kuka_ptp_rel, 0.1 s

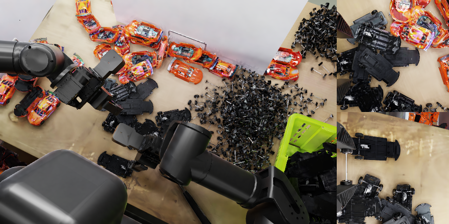R joints -56 -32 65 -137 -56 88 14, 259 33 77, -4 44 -90, 100 7 -1, 57. L joints -106 63 -109 -129 147 40 63, 364 170 129, 27 -9 -96, -35 -94 -1, 66. Camera 107 -149 1014, 32 15 -94, 43 -90 0

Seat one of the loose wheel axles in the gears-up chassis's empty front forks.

R: PTP_REL {A1 0.00, A2 4.59, A3 1.82, A4 4.14, A5 -8.03, A6 -0.27, A7 -10.47}
R: GRIP(45.4)
L: PTP_REL {A1 1.04, A2 -0.49, A3 0.23, A4 0.85, A5 1.25, A6 -6.92, A7 1.57}
L: GRIP(65.7)
